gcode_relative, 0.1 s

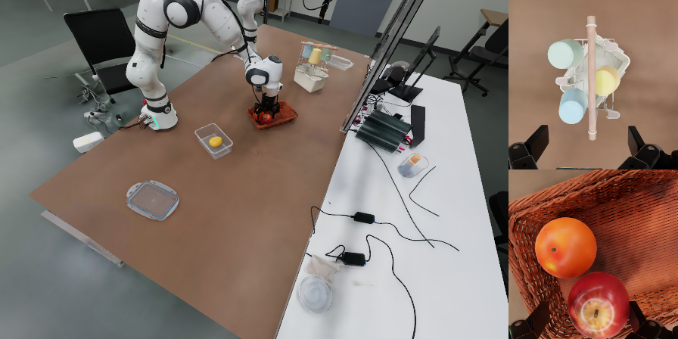R 522 -245 63, -1 -1 -100, 81 59 -1, 88. L 572 373 417, 0 0 -100, 12 -99 0, 88. Camera 852 -1168 868, -22 55 -81, 89 45 7

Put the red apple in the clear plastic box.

T1 G91 G1 X-0.1 Y-0.2 Z-3.3 A0.0 B0.0 C0.0 S88.4
T2 G91 G1 X0.0 Y0.0 Z0.0 A0.0 B0.0 C0.0 S88.3
